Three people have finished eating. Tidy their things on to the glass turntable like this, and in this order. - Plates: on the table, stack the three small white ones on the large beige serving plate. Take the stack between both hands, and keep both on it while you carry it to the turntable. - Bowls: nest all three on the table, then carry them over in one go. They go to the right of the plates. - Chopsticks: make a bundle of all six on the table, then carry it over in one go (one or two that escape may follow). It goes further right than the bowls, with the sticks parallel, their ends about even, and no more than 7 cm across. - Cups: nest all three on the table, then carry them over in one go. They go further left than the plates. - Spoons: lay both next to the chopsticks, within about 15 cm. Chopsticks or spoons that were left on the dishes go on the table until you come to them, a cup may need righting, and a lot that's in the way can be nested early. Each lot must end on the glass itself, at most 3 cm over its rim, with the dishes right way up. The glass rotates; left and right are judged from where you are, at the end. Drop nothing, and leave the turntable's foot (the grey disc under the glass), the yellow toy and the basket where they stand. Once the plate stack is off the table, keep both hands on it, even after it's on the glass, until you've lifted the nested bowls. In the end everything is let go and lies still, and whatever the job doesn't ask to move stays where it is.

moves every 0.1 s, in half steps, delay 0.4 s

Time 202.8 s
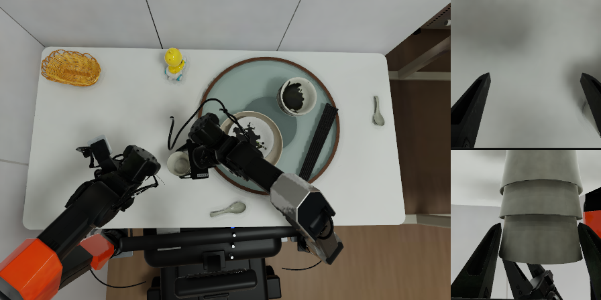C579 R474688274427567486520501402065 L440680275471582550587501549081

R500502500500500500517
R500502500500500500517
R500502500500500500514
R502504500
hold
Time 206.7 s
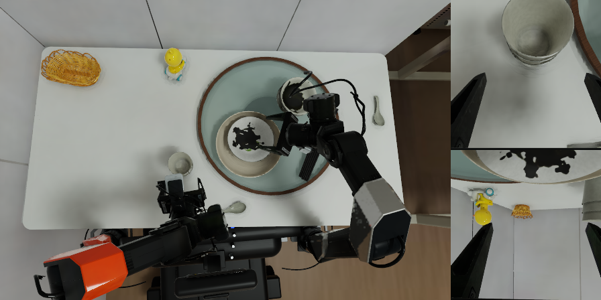C579 R533679297429568520472500404081 L479686262486571569598501520088

L501526526
L497534532
L495534532
L493532528
L491528526
L493518516
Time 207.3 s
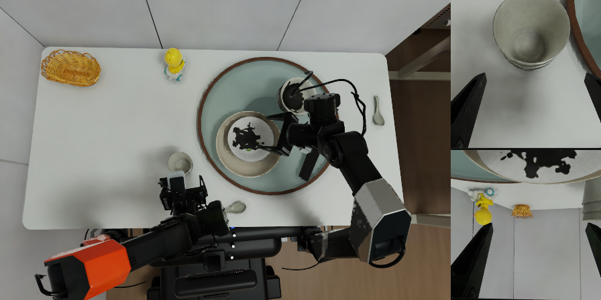C579 R533679297429567521472500404081 L480689265487571570598499519088

L493516514
L495516516
L493516516
L494510510
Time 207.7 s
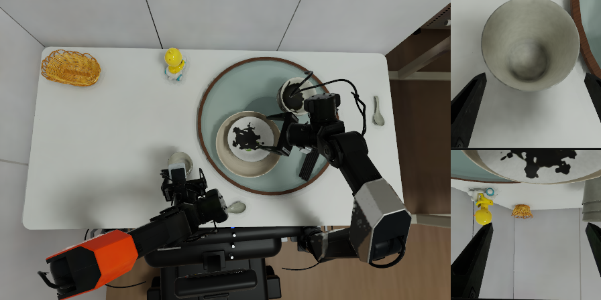C579 R533679297429567521472500404081 L479694270486570570598500519088

L496510508
L496510510
L493512512
L493514512
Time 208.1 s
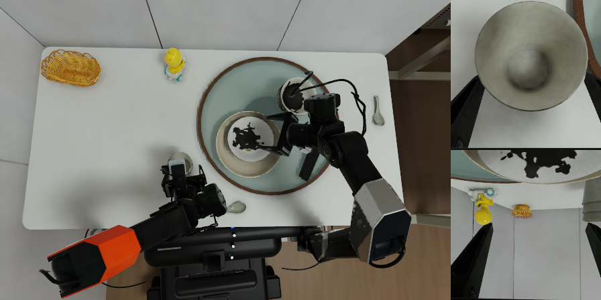C579 R533679297429567521472500404081 L479697272486570570598500519088

L496512510
L496508506500500502460
L498502502500500502460
L498500502500500502460
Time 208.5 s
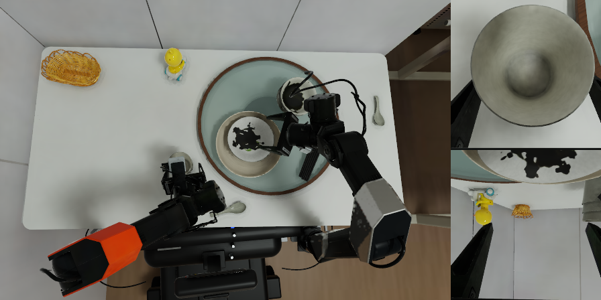C579 R533679297429567521472500404081 L478699274486570570598500519088

L498500502500500500460
L498502502500500500460
L498500502500500502460
hold
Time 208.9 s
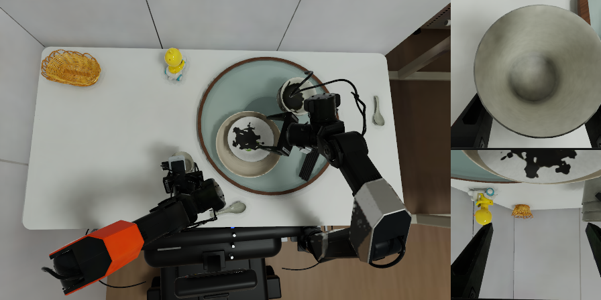C579 R533679297429567521472500404081 L478700275486570570598500520064

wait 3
L500474500
L500448500
L515440525502506496490
L532440551504510492490
L531450557504508492490
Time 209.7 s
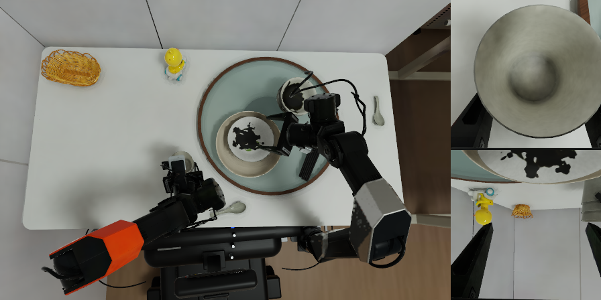C579 R533679297429567521472500404081 L478700275486571569598501519064

L533466560504508494490
L535476564504510496490
L537476570504508494490
L537476570504508494490
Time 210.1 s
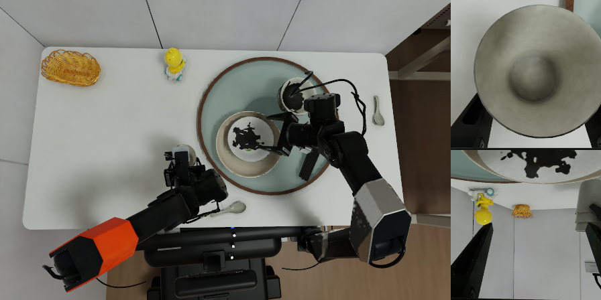C579 R533679297429567521472500404081 L480692280488572568599504514064

L539474572504510494490
L539476570504510494490
L537476570504508496490
L537478570504510496490
